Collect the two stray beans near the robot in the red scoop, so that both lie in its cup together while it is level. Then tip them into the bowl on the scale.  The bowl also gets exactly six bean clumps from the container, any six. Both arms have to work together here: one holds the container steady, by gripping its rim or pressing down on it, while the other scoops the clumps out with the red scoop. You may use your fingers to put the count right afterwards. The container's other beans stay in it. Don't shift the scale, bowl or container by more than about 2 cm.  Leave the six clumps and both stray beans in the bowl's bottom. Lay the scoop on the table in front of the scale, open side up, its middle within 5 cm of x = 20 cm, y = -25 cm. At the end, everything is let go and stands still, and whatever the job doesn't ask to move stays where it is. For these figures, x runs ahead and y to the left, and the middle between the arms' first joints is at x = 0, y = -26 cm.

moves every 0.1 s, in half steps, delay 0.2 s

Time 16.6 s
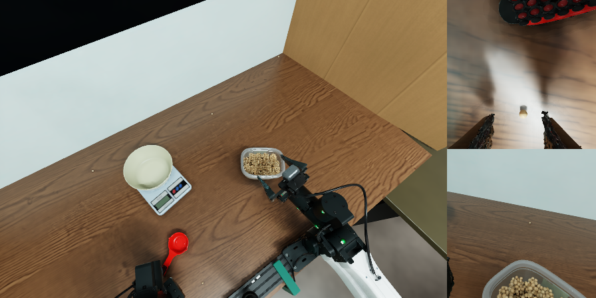C563 R535645312438506578575478562093 L462691225501600500572499569026

L502516504
L503516502
L506512499
L505506496
L505506496
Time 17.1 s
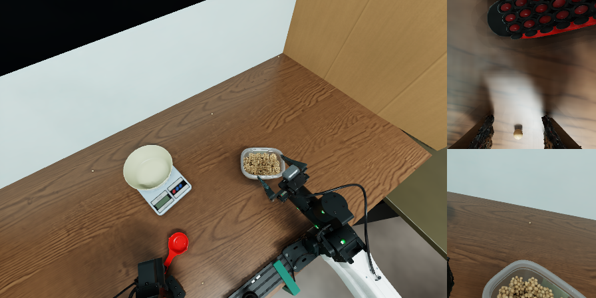C563 R535645312438506578575478562093 L462694226501600500572499570026

L505506496
L505506496
L505506496
L505506496
L505506496
L505506496496504499474
L505506496496504499474
L508506496496504499492
L507506493
L507506493
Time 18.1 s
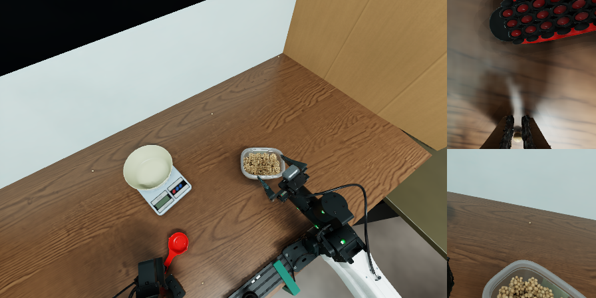C563 R535645312438506578575478562093 L462694226499600500572500570004

L507506493
L507490497
L505472503
L504450522
L500430550
L501426570507502500497
L503432574506502499497
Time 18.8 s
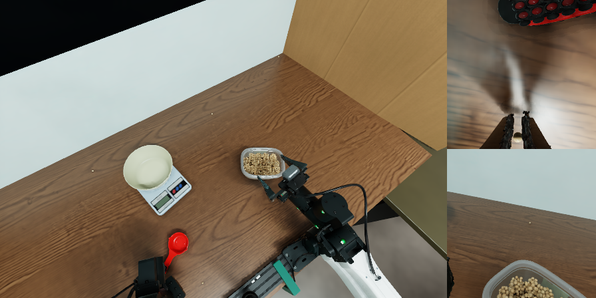C563 R535645312438506578575478562093 L462690226500600496572503569004

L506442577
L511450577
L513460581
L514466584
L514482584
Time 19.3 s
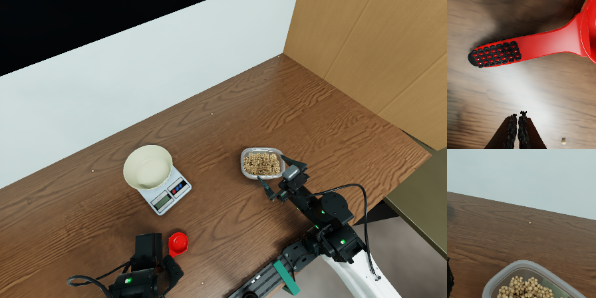C563 R535645312438506578575478562093 L462679240500600499573501569000

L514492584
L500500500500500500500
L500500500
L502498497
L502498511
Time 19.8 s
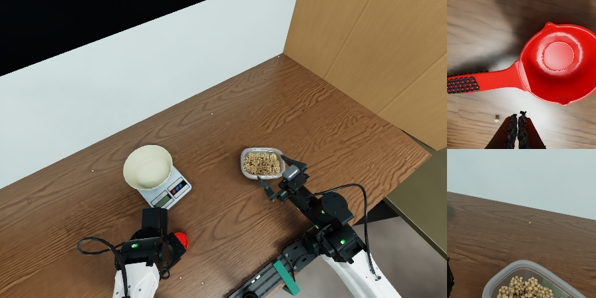C563 R535645312438506578575478562093 L463677251500600498572501569000

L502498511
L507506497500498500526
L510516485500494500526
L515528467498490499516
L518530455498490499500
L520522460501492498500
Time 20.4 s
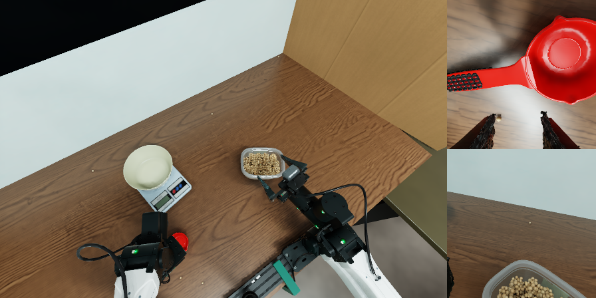C563 R535645312438506578575478562093 L463679249500600498571501571025

L514512476
L513510480500496500500
L513510480
L513510477500496500500
L511510481
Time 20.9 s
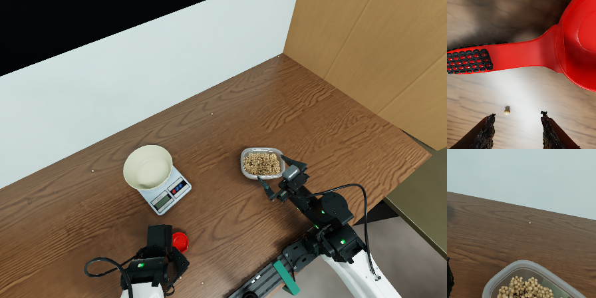C563 R535645312438506578575478562093 L465683243500600498567502574025

L511510483
L511510483501498498500
L511508483
L509506487
L508504491
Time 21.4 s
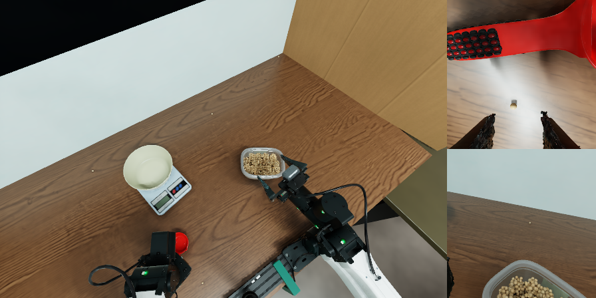C563 R535645312438506578575478562093 L466685239500600498565502576025

L506502494
L508500496
L507500497
L507500497
L507500497
L505500496
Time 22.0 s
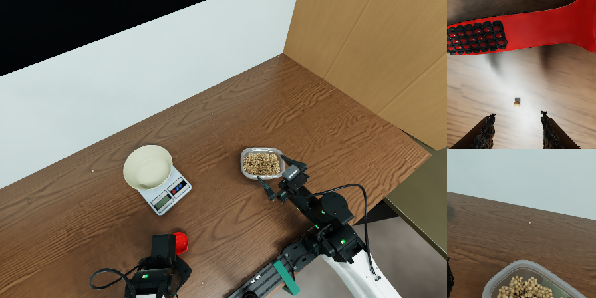C563 R535645312438506578575478562093 L467686238500600498564501576025

hold
hold
hold
hold
L502514494499498502500
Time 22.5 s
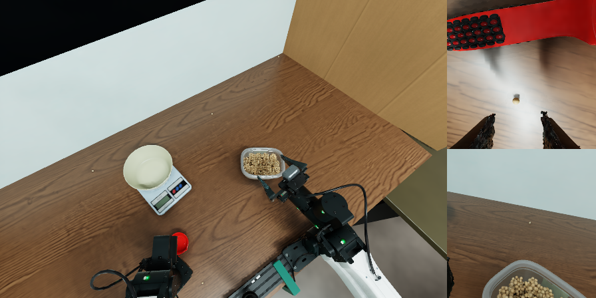C563 R535645312438506578575478562093 L467686238500600498565501576025

L503524488
L503526485
L499524487
L500522493
L500522493497498501500
L498520492
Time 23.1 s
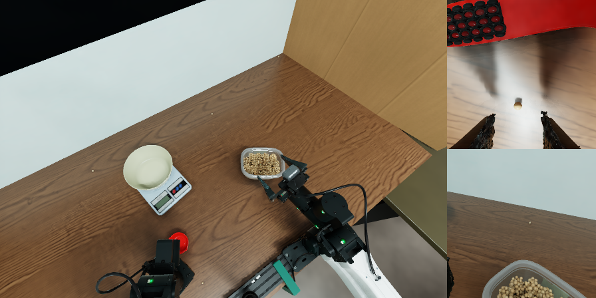C563 R535645312438506578575478562093 L468690236500600500565500576025

L498518496
L499518502
L498520503
L497516501
L498510496
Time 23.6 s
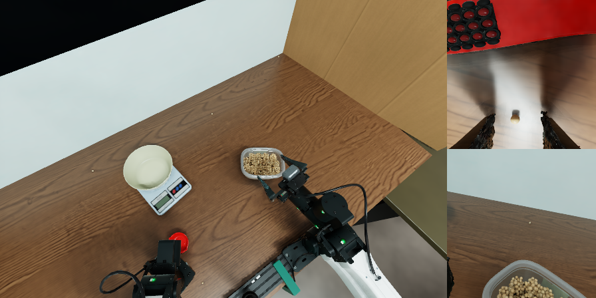C563 R535645312438506578575478562093 L468693237500600500564499577025

L498506496
L498506496
L498506496
L498506496
L498504496
hold
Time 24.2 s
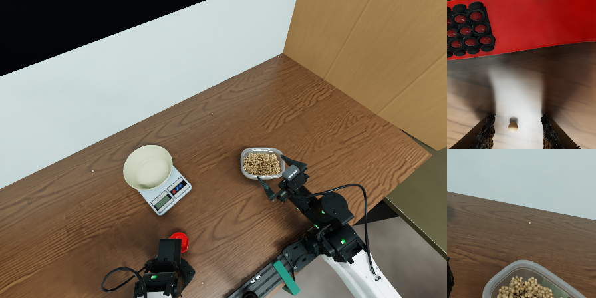C563 R535645312438506578575478562093 L468694237500600499564500577025

hold
L498502499497498501475
L498504499497498501475
L498504496497498501492
L498502496
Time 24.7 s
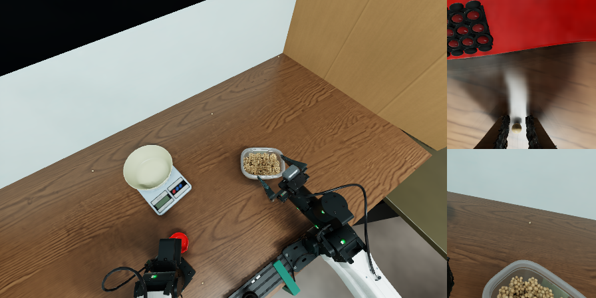C563 R535645312438506578575478562093 L468694237501600499564500577006

L497502498
L497502498
L496486502
L495470504
L493446522
L489426545506500502497
L487420566511500502497
L486422570511500502497
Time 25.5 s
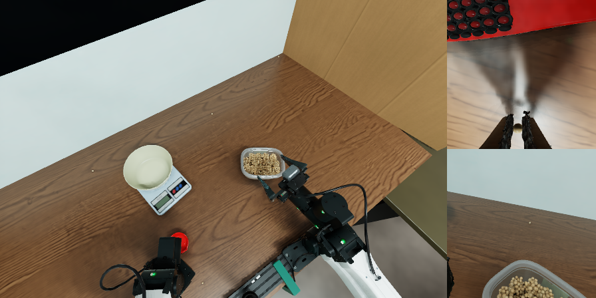C563 R535645312438506578575478562093 L469690236501600494564504577004

L486432575509500501497
L486444575506502502497
L486464578
L486476582
L486502570
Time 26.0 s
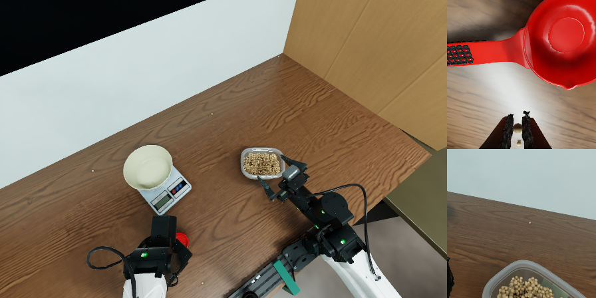C563 R535645312438506578575478562093 L467678249501600498563501577004

L488516554
L489524538
L489510534
L489508527
L490508525
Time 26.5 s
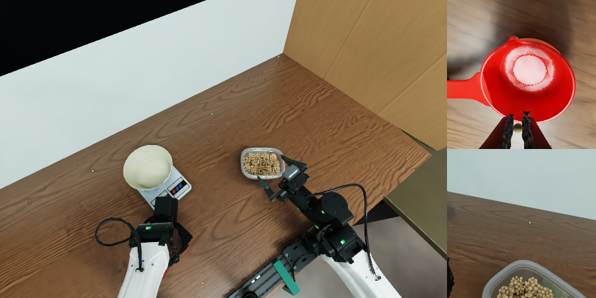C563 R535645312438506578575478562093 L467681258501600496564503577004

L490512522
L490514515
L491514511
L491516506
L491518503
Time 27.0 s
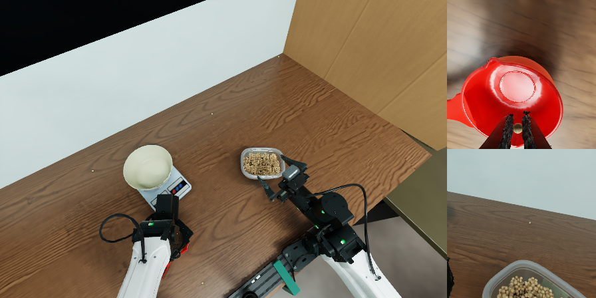C563 R535645312438506578575478562093 L467684262501600498564501577004

L491518499
L492514497
L492508497
L491504499
L491504499
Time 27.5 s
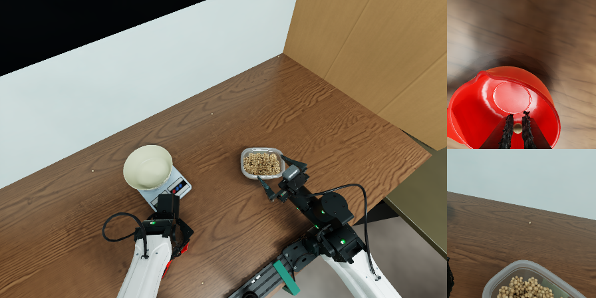C563 R535645312438506578575478562093 L467687263501600499564500577004

L491504499
L494504498
L496502499
L496500499
L496500499
hold
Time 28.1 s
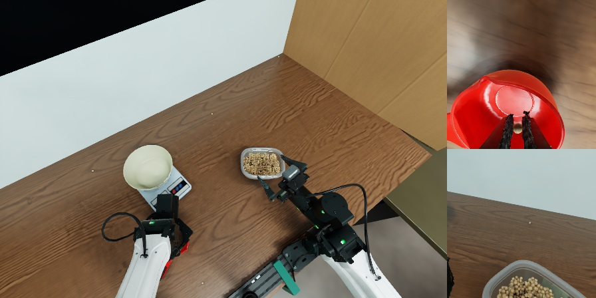C563 R535645312438506578575478562093 L466687262501600498564501577004

hold
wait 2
L500500500500500500514
L500500500500500500508
hold
hold
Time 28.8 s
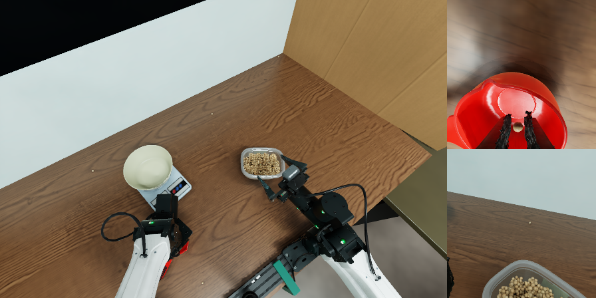C563 R535645312438506578575478562093 L465687262500600498564501577010

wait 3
L501486506
L501472510
L501448517
L499428526
L512428508509500501500
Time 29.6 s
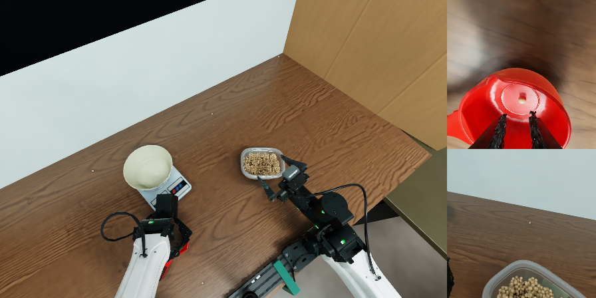C563 R535645312438506578575478562093 L465686262501600496564503577012

L523436487512500501500
L535452463512496501500
L545474444507496500500
L548496429500494500514
L548504429500492500514
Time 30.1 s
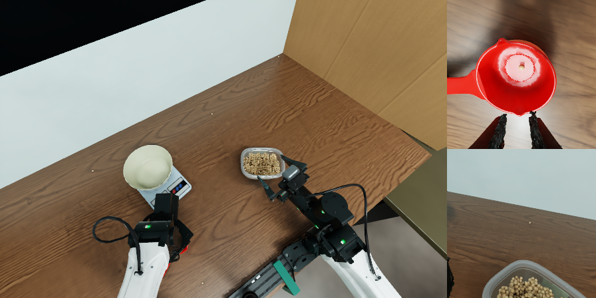C563 R535645312438506578575478562093 L468677259500600498565501576012

L546508432503490499508
L543510435504488501500
L531504461506490499500
L528504468506490499500
L527508470506490499500
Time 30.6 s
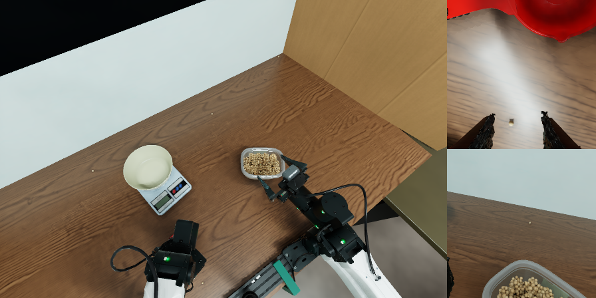C563 R535645312438506578575478562093 L477680243500600495564504577026

L528510466506492499500
L522504478506492499500
L517506485506492499500
L515508488506492499500
L514508486504494498500
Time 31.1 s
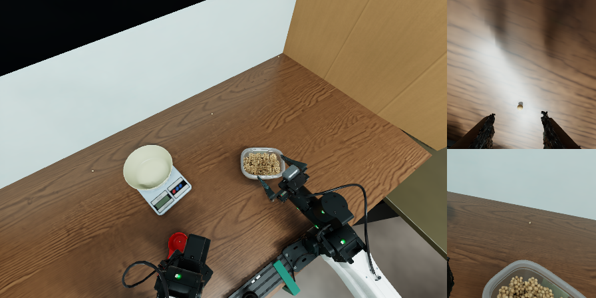C563 R535645312438506578575478562093 L481682237499600496562504578026

L512506489506496499500
L513506492506496499500
L513506492504496498500
L513506492
L512504493
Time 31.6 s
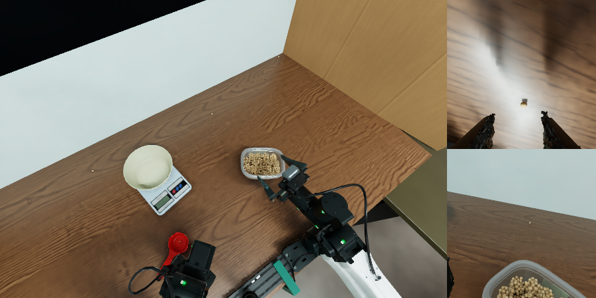C563 R535645312438506578575478562093 L483685234499600496561504579026

L511500495
L508496498
L509494501
L508494503
L508494503
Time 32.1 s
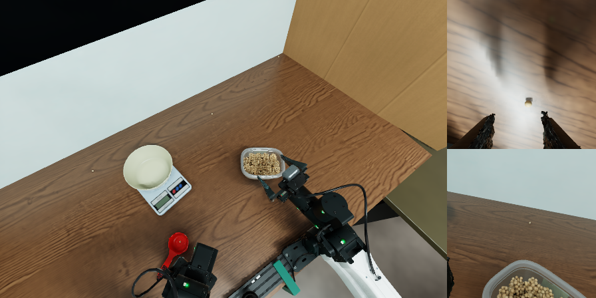C563 R535645312438506578575478562093 L484687232499600496560504580026

L508494503
L506496502
L504498501
hold
hold
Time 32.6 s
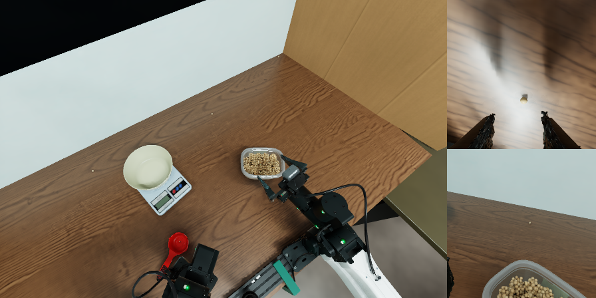C563 R535645312438506578575478562093 L484686233500600498560502580026

hold
L502514497
L502524494
L501530491
L499528490
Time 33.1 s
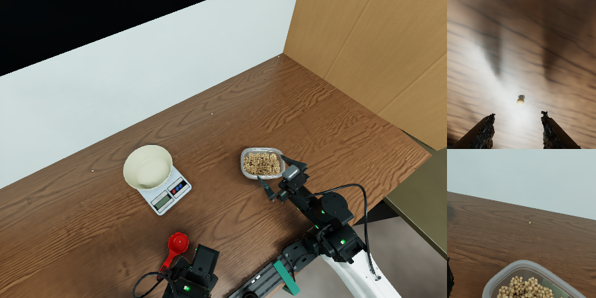C563 R535645312438506578575478562093 L485687233500600499560500580026

L499522490
L500518493
L501518498
L502520501
L503520499
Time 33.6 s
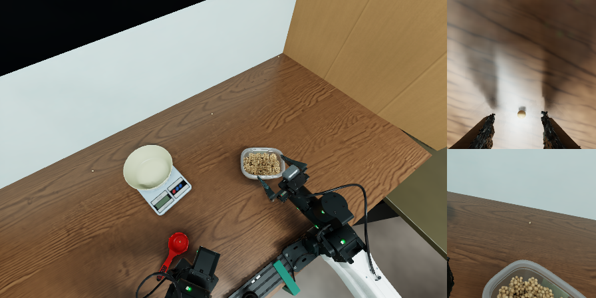C563 R535645312438506578575478562093 L485691233501600500560500580026

L501518498
L501512496
L499508494
L499506494
L499506494
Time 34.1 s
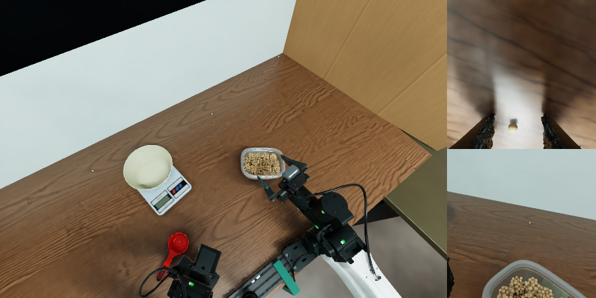C563 R535645312438506578575478562093 L485694234500600500560500580026

L499506494
L499506494
L499504497
hold
hold
L501502498499500502474
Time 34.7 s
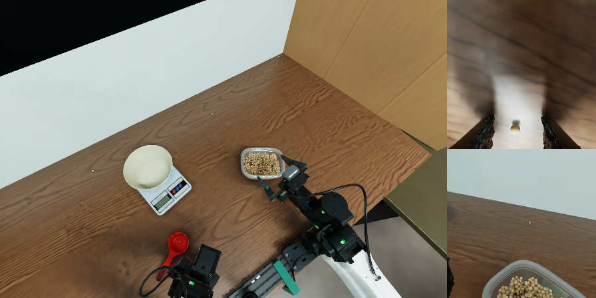C563 R535645312438506578575478562093 L485694233500600499560501580026

L501502498499500502474
L498502496497500501492
L496504495
L498502496
L496502495
